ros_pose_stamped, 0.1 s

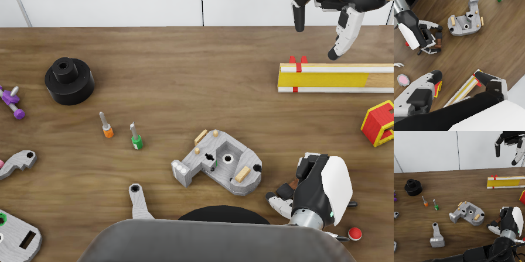R 527 -149 260, -18 23 -96, 78 62 0, 56, tips -5 102 187, -5 177 181, -14 122 115, -33 124 111, -52 127 109. L 399 -127 16, 57 41 -71, 55 -83 -3, 76, tips 9 92 185, 8 186 179, 17 123 114, 36 124 110, 55 127 108. Camera -5 -6 864, 52 5 -85, 0 -100 -6
right_pose: {position: {x: 0.5270, y: -0.1489, z: 0.2598}, orientation: {x: -0.430, y: -0.891, z: -0.064, w: 0.130}}
right_gripper: {position: 0.0564}
right_thumb: {thumb_x: -0.0054, thumb_y: 0.1016, thumb_z: 0.1866}
right_index: {index_x: -0.0047, index_y: 0.1768, index_z: 0.1810}
right_middle: {middle_x: -0.0141, middle_y: 0.1222, middle_z: 0.1147}
right_ring: {ring_x: -0.0333, ring_y: 0.1241, ring_z: 0.1113}
right_little: {little_x: -0.0522, little_y: 0.1274, little_z: 0.1088}
left_pose: {position: {x: 0.3987, y: -0.1274, z: 0.0160}, orientation: {x: -0.888, y: -0.259, z: -0.360, w: 0.123}}
left_gripper: {position: 0.0758}
left_thumb: {thumb_x: 0.0091, thumb_y: 0.0919, thumb_z: 0.1850}
left_index: {index_x: 0.0077, index_y: 0.1863, index_z: 0.1792}
left_middle: {middle_x: 0.0172, middle_y: 0.1234, middle_z: 0.1143}
left_ring: {ring_x: 0.0356, ring_y: 0.1239, ring_z: 0.1103}
left_little: {little_x: 0.0549, little_y: 0.1271, little_z: 0.1075}

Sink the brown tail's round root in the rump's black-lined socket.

right_pose: {position: {x: 0.5270, y: -0.1490, z: 0.2595}, orientation: {x: -0.430, y: -0.891, z: -0.064, w: 0.129}}
right_gripper: {position: 0.0617}
right_thumb: {thumb_x: -0.0055, thumb_y: 0.1019, thumb_z: 0.1866}
right_index: {index_x: -0.0047, index_y: 0.1759, index_z: 0.1809}
left_pose: {position: {x: 0.3984, y: -0.1276, z: 0.0160}, orientation: {x: -0.888, y: -0.264, z: -0.356, w: 0.126}}
left_gripper: {position: 0.0663}
left_thumb: {thumb_x: 0.0092, thumb_y: 0.0943, thumb_z: 0.1849}
left_index: {index_x: 0.0078, index_y: 0.1840, index_z: 0.1792}
